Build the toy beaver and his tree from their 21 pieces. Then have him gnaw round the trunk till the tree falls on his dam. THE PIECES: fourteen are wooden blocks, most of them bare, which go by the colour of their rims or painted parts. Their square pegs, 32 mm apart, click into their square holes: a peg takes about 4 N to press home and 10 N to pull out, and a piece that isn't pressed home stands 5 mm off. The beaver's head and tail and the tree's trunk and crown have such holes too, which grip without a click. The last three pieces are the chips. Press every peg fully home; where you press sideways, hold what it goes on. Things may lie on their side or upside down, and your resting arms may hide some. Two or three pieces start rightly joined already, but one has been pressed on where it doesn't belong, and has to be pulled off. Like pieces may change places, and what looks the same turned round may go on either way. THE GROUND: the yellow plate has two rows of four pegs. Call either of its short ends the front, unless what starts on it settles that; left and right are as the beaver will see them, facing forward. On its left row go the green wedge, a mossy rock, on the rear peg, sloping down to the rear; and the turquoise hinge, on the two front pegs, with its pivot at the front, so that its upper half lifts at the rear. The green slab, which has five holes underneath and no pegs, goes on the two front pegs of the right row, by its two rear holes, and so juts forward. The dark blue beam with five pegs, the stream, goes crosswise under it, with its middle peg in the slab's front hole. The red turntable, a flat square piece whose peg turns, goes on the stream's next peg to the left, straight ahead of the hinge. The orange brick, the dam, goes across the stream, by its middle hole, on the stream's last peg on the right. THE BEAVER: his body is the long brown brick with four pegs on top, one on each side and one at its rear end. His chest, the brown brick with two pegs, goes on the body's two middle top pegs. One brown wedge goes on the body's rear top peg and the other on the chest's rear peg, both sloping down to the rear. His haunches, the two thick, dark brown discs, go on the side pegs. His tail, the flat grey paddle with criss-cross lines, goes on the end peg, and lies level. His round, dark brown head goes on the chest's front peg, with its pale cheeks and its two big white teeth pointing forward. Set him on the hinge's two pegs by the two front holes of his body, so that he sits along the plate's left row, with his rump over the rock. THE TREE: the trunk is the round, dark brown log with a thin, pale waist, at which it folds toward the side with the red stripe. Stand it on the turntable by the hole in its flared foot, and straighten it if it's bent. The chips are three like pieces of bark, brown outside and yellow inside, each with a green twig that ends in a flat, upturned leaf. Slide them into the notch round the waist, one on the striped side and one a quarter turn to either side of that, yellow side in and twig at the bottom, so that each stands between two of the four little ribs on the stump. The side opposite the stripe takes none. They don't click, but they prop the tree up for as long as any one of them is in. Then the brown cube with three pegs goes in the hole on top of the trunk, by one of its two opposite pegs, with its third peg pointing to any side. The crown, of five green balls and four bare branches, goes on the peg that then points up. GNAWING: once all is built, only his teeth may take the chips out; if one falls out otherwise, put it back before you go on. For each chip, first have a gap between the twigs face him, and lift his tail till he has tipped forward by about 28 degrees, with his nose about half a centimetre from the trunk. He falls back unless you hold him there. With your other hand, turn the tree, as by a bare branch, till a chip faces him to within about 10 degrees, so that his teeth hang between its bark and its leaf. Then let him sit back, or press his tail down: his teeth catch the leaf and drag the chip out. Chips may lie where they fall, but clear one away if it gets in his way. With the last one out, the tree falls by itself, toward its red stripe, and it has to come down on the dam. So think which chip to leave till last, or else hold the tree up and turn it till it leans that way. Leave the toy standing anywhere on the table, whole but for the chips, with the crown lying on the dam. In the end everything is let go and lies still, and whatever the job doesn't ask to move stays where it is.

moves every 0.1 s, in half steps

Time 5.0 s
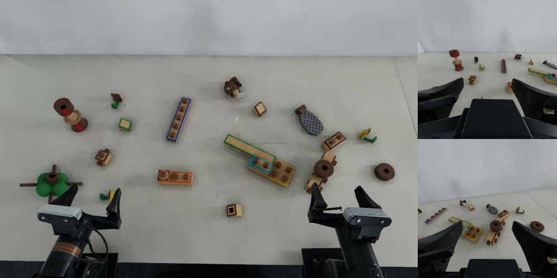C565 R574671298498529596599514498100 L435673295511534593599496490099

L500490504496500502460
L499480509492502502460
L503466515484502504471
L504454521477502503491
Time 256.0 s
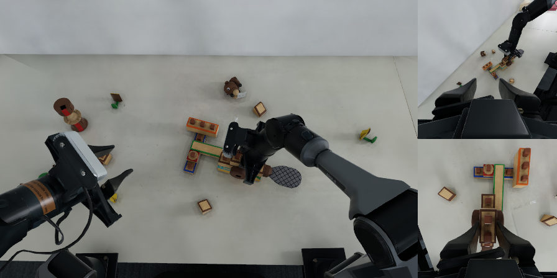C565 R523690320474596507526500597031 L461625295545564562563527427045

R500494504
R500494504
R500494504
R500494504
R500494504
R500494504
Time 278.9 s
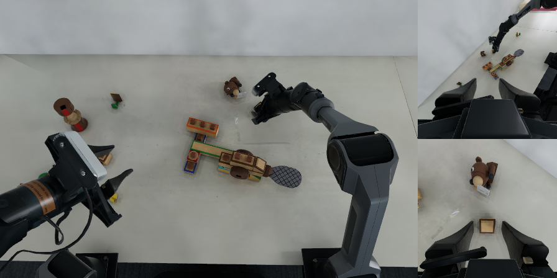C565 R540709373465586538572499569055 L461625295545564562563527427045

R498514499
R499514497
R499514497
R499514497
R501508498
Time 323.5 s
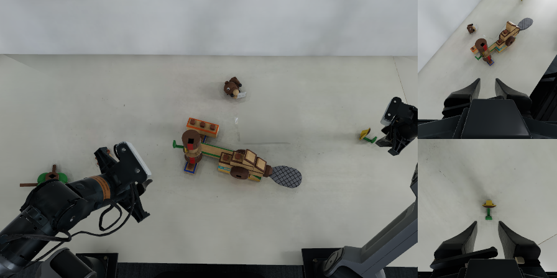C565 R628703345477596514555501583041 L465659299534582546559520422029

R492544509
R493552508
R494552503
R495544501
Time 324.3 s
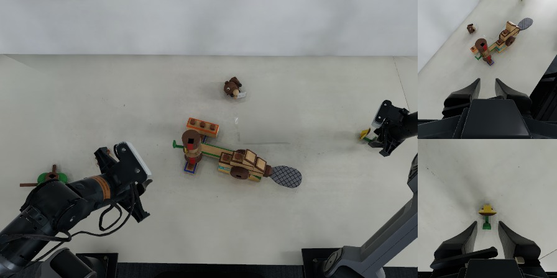C565 R626710347478596515555500584041 L465659299534582546559520422029

R499518497
R499518497
R500518496
R498516496
R499510497
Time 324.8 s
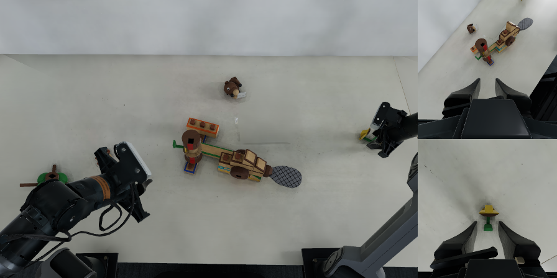C565 R626712347478597514555501584041 L465659299534582546559520422029

hold
hold
hold
R500500500500500500460
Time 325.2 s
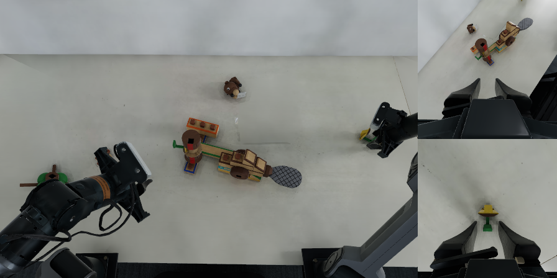C565 R626713347478597514555500583033 L465659299534582546559520422029

R500500500500500500460
R500500500500500500475
R500500500500500500486
R500500500500500500486
R500500500500500500486
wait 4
R500480500
R500462500
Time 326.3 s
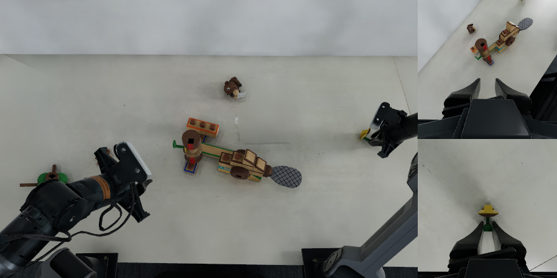C565 R626713347478597514555501583015 L465659299534582546559520422029

R512428516507500495490
R524396535514502487490
R532364569525500480490
R530350591533500475490
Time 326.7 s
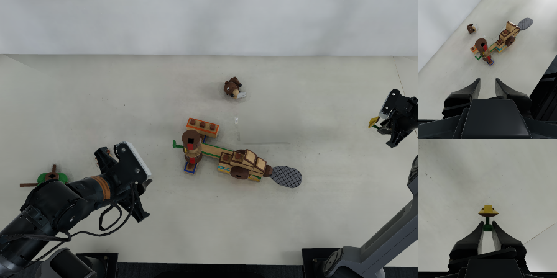C565 R629702352482596520555493583015 L465659299534582546559520422029

R503344603537496475490
R477344604538494478490
R442350596536490482490
R419354589534488485490
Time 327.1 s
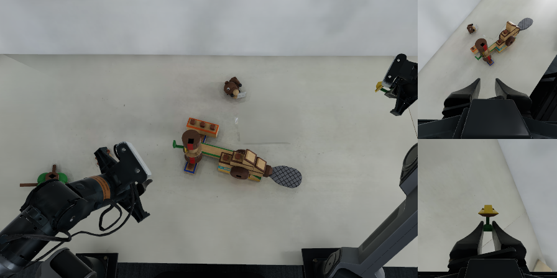C565 R625677372493591542549467581015 L465659299534582546559520422029

R393366574530486492490
R375376564528486495490
R360392546523486500490
R350400536521484503490
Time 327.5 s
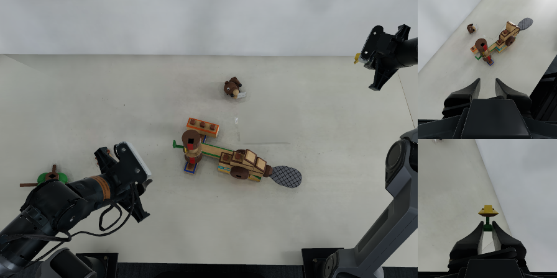C565 R603661383490585552540456580015 L465659299534582546559520422029

R341412519518484506490
R338420508516484509490
R334436492512482511490
R332452479506482513490
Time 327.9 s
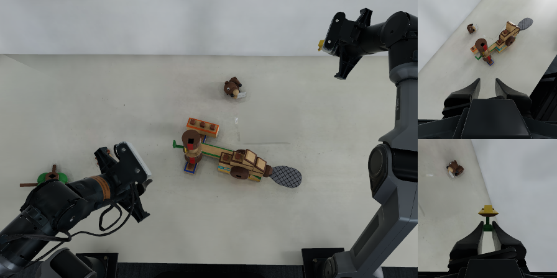C565 R575652384480581554532453582015 L465659299534582546559520422029

R334470464501482514490
R334480451496484514490
R341496436492484514490
R347506426489484512490
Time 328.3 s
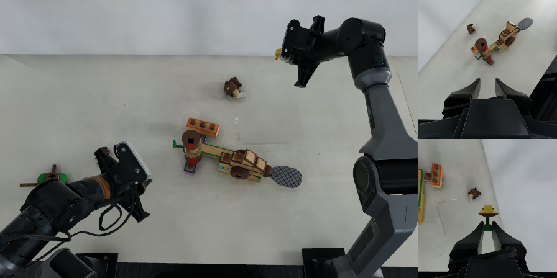C565 R550652377469582548526458587015 L465659299534582546559520422029

R359522412485484510490
R370532402482486508490
R386546393476488505490
R399556387473488503490
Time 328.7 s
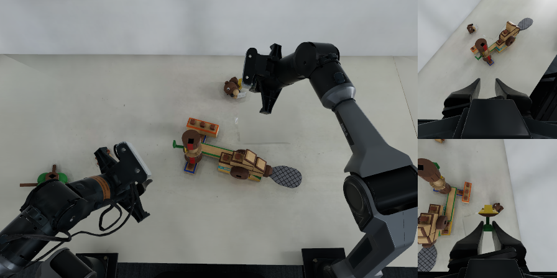C565 R525662358462587531516474595015 L465659299534582546559520422029

R418570381470490499490
R432580378470492496490
R450586386470494492490
R461590392471496490490
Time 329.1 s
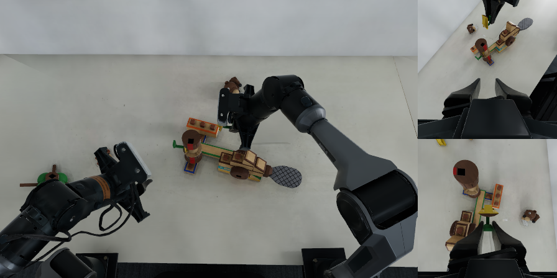C565 R515676339464593512509491599015 L465659299534582546559520422029

R460576426477498491490
R454566455485502494490
R455546486493504496490
R460530498
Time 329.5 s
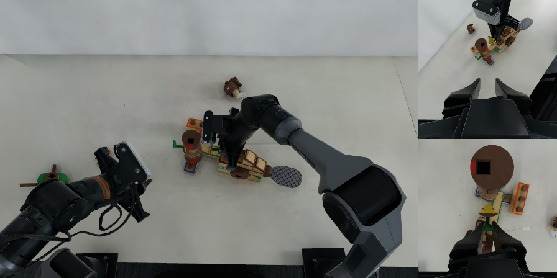C565 R507689327469595500507502600015 L465659299534582546559520422029

R472512505
R480498511
R485492514505502503490
R487490515506502501490
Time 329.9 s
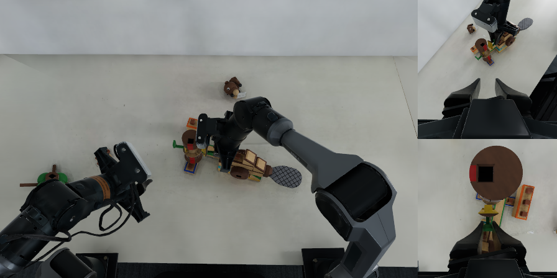C565 R505691327469595499508503600015 L465659299534582546559520422029

R488490514
R489490512
R493492512
R495492513
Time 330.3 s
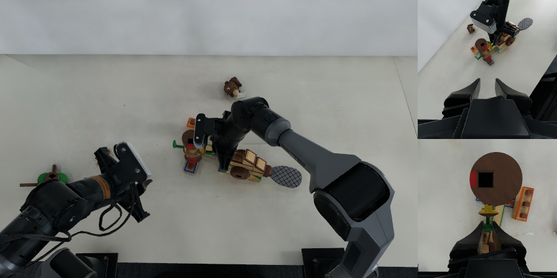C565 R503691327469595499508503600015 L465659299534582546559520422029

R495492513
R495490513
R497492510
R499496506
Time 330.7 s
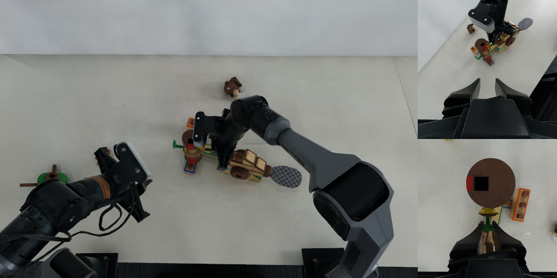C565 R503690328469595501509501600015 L465659299534582546559520422029

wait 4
R502500501501500503490
R502502504504500505490
R500502500
R496502495
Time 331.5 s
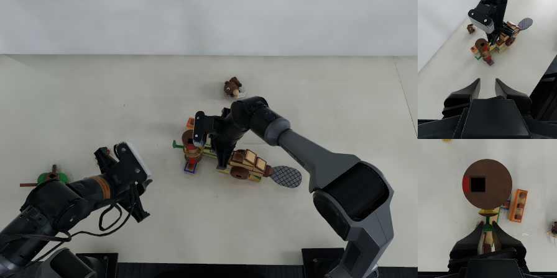C565 R503691330468595504509499600015 L465659299534582546559520422029

R492500493
R492498493498498499490
R494500494
R494500494
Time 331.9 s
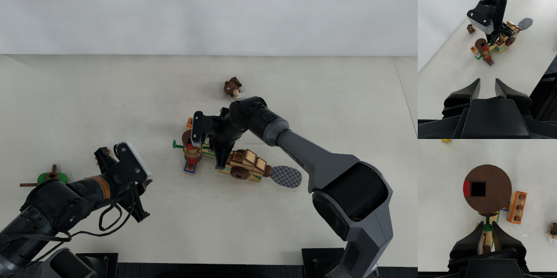C565 R501690330467594504508498600015 L465659299534582546559520422029

R499504495497500494490
R499504495496500491490
R497500494496500491490
R497498494496500491490
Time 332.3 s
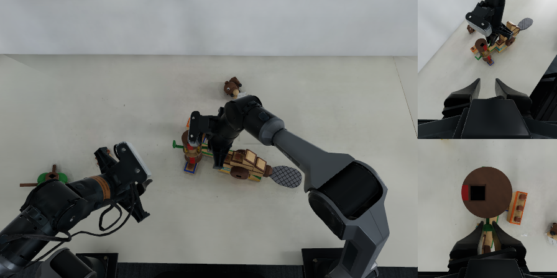C565 R501690330471596504508498600015 L465659299534582546559520422029

R497500494495500493490
R497500494
R495500493
R494500494
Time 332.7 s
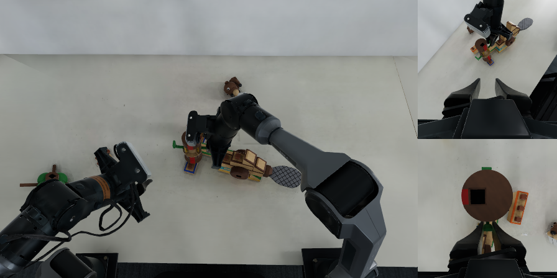C565 R500690330473596503509499600015 L465659299534582546559520422029

R496502495
R496502495
R498502496
R498500496
R498500496
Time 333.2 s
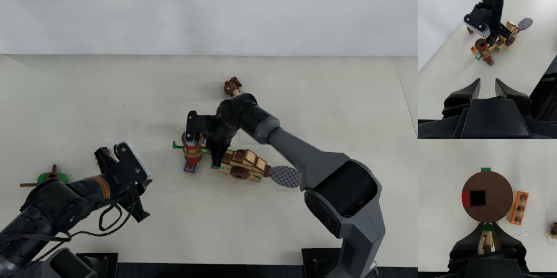C565 R500690330474596503509499600015 L465659299534582546559520422029

R498502496
R498502496
R499500497
R499500497
hold
R501500498500500500515 L488516505497504512511
